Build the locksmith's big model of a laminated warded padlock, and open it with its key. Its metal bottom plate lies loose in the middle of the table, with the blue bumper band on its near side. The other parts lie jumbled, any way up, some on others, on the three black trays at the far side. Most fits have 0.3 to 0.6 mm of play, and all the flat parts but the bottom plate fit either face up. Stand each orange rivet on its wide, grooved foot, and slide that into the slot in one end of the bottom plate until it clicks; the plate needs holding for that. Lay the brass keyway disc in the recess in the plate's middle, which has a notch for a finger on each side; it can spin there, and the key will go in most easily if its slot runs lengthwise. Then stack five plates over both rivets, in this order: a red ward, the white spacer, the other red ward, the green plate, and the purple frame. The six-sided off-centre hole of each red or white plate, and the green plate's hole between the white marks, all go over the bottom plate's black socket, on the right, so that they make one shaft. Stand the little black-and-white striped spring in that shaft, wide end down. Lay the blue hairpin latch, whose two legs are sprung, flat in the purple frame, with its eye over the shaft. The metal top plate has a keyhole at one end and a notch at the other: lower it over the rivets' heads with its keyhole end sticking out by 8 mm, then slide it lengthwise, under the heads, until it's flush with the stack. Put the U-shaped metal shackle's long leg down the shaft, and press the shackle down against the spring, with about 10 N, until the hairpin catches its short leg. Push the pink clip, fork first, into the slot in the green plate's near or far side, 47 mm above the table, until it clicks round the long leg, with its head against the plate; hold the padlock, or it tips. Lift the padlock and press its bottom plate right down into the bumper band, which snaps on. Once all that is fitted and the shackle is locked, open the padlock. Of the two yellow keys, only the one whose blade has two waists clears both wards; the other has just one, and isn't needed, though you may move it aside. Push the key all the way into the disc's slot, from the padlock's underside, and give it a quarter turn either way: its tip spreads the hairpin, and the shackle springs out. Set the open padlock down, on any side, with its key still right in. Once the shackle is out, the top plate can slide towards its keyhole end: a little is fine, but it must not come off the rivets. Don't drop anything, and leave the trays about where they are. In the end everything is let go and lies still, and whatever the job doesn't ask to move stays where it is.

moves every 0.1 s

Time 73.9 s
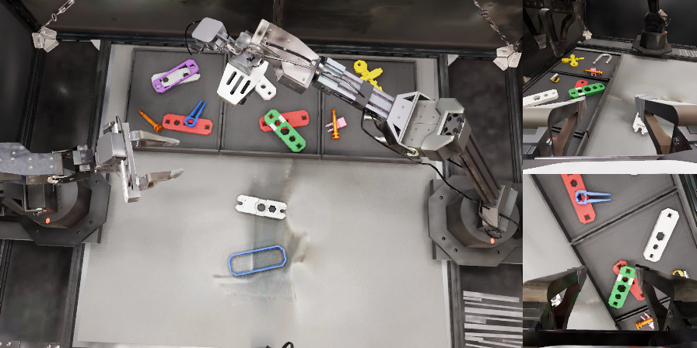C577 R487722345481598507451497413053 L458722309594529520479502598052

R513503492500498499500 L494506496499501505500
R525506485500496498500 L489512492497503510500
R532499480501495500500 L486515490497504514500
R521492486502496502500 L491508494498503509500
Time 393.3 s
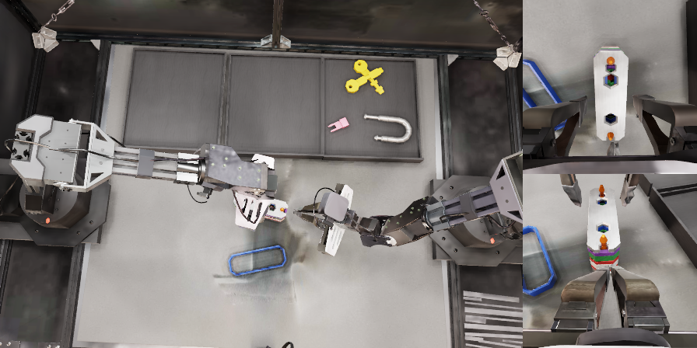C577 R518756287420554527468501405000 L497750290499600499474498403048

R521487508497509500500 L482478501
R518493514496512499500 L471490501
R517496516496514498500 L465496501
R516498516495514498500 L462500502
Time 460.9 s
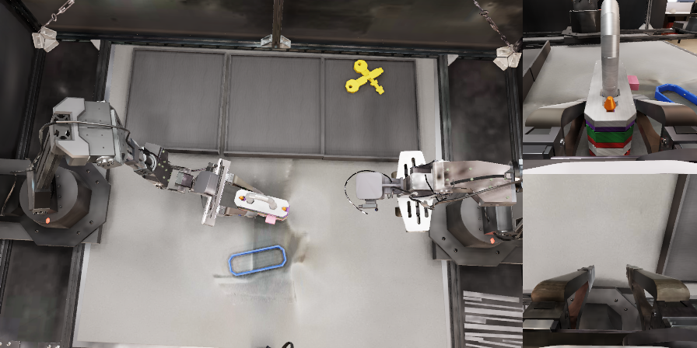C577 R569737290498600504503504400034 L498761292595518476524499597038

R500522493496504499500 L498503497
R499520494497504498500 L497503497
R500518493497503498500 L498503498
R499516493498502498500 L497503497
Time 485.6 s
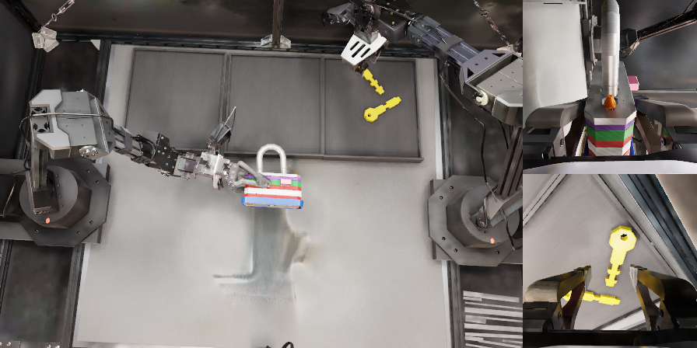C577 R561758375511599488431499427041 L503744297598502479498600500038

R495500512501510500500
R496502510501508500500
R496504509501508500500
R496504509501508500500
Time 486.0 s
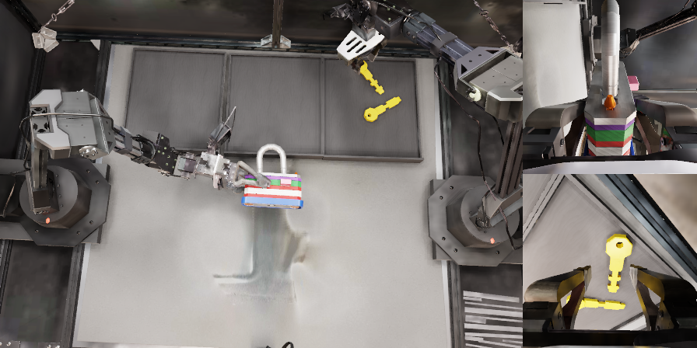C577 R560760377511598487424500435041 L503744297598502479498600500038

R497503510502507500500
R497502508501506501500
R498500507502503501500
R497497506
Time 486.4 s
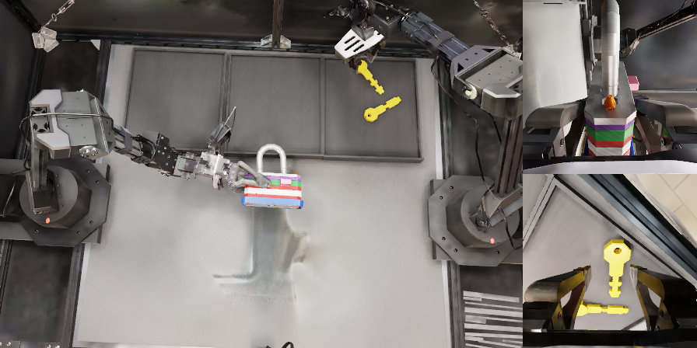C577 R560761378511598486421500439041 L503744297598502479498600500038

R498497506
R498497505
R498496506
R499497505
R500498503
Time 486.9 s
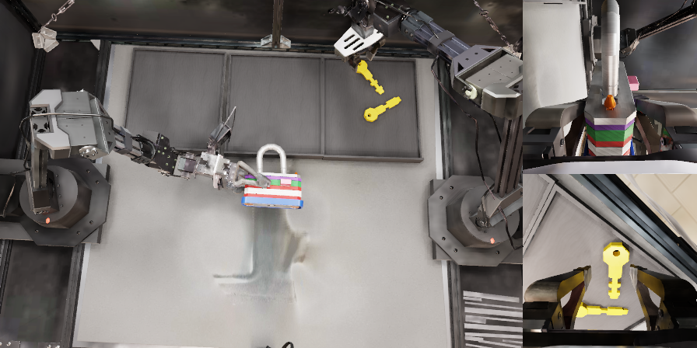C577 R560761379510599487420500439041 L503744297598502479498600500038

hold
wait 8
R500505500
R500509500
R500512500
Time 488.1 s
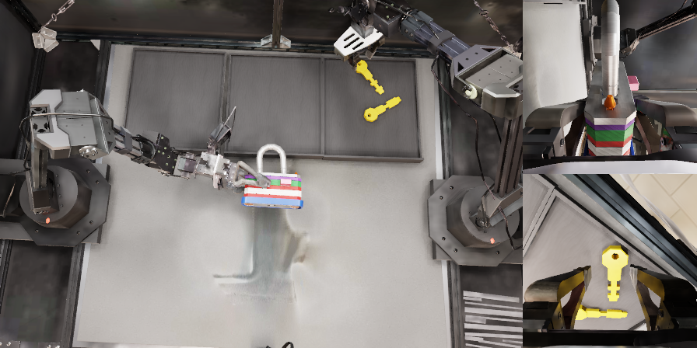C577 R559761380509599489420501439041 L503744297598502479498600500038

R501514498
R503514497
R503515496
R503512496
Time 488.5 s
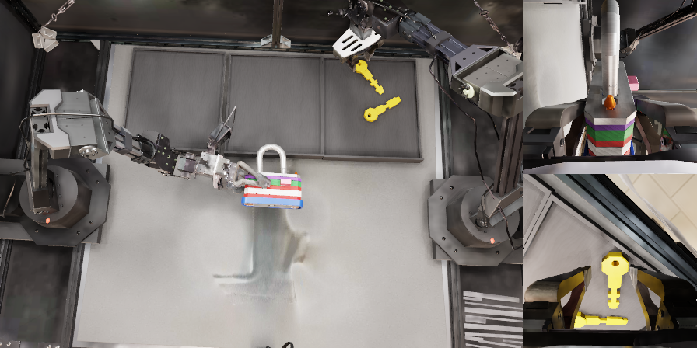C577 R559764380509599489420501439041 L503744297598502479498600500038

R503511496
R502511496
R503511496
R503511496
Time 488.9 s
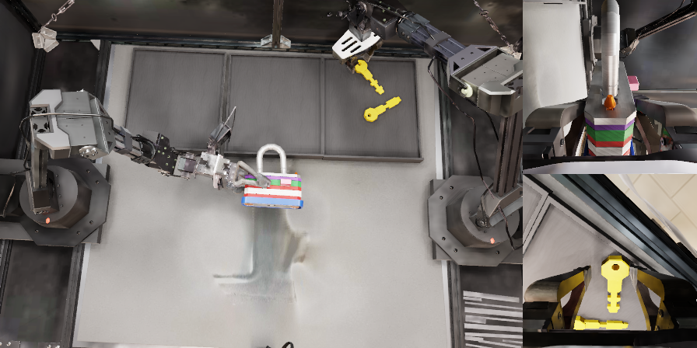C577 R559766380509599489420501439041 L503744297598502479498600500038

R503508496
R503507496
R504506495
R504506495
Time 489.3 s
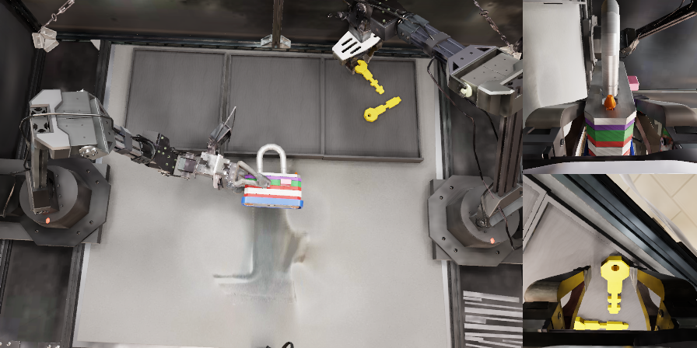C577 R559767380509599489420501439041 L503744297598502479498600500038

R502505497
R502503498
hold
hold
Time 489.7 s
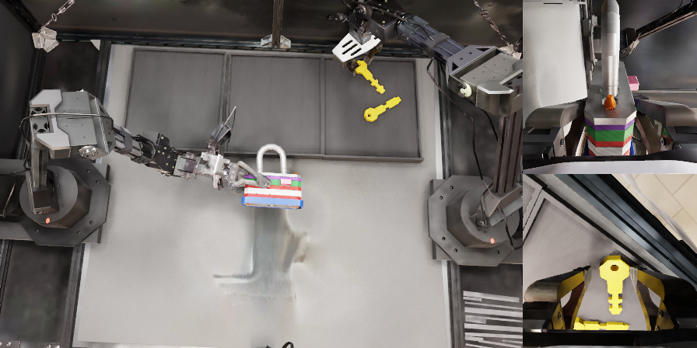C577 R560768379510599488420500439041 L503744297598502479498600500038

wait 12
R499501500
R500502501
R500502501
R500502501
R500502500
hold
hold
R500502500
R501502501
hold
hold
R500502500
hold
R500502500
hold
R499501501500500500460
R500501500499500500460
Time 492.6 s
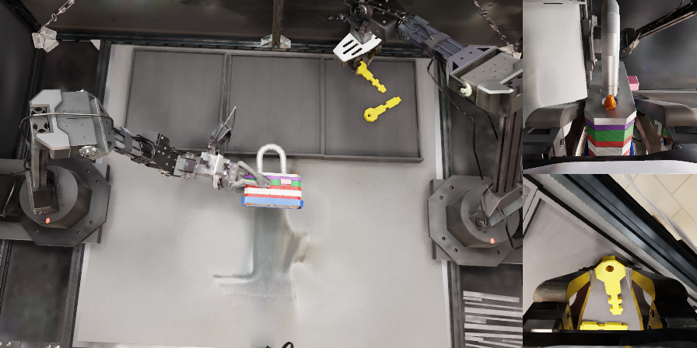C577 R560768379510599488420501440031 L503744297598502479498600500038

R499501499499500500470
R498500499499500500470
R499501499499500500470
R498500499
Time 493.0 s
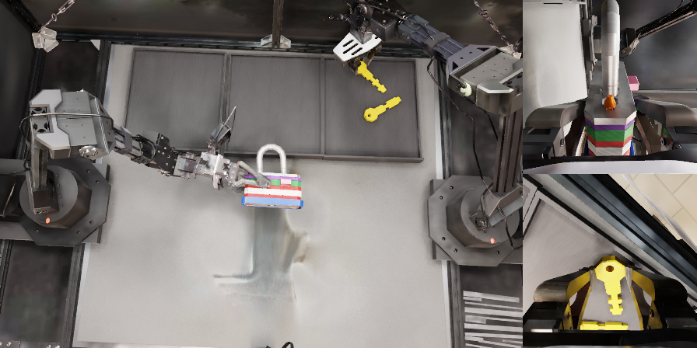C577 R560768380510599487420500440031 L503744297598502479498600500038

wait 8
R499480497500496501490
R498460494500493501490
R495453486502486503490
R492455478504480505490
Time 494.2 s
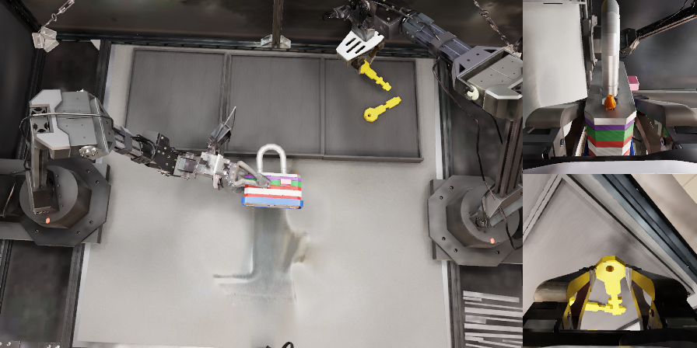C577 R560760376510599487427498432031 L503744297598502479498600500038

R490469467503477505490
R490479462503477504490
R494487474503485503490
R495489474503485503490
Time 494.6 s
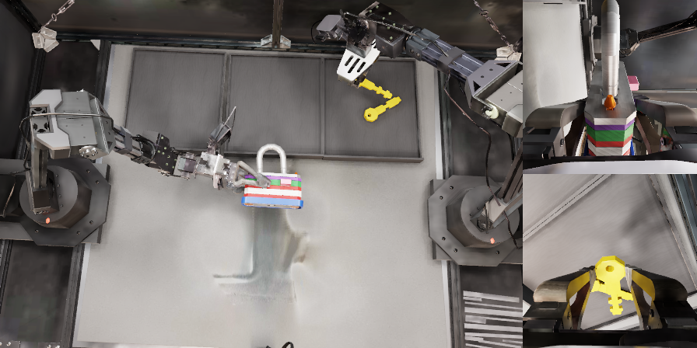C577 R556755365509599490444497417031 L503744297598502479498600500038

R495490470503482504490
R495490476502485503490
R493491473502484502490
R494492468502482502490
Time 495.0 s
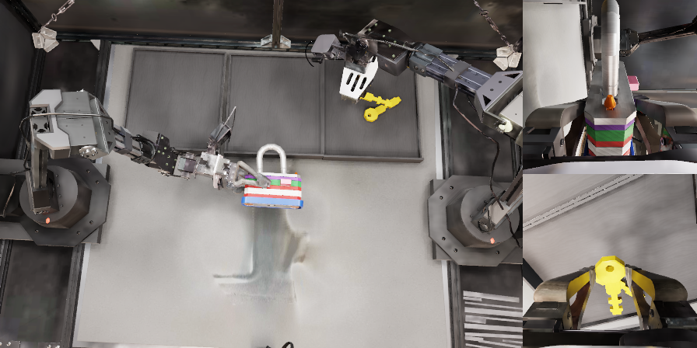C577 R554753355508599493462497408031 L503744297598502479498600500038

R495492476503486502490
R493492473503484503490
R495492468503481503490
R496493476502486502490
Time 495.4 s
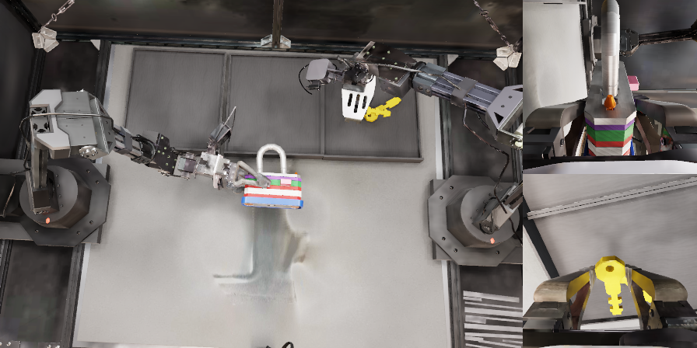C577 R552752344507600497481498402031 L503744297598502479498600500038

R495494472502484502490
R495493468502482502490
R496494476502485501490
R495494472502484501490
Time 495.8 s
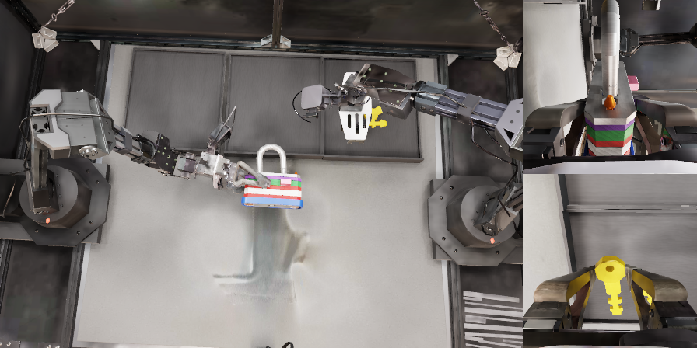C577 R549751335506600499499499400031 L503744297598502479498600500038

R496495468502482501490
R496495475502485501490
R495495472502484501490
R495495469503481501490
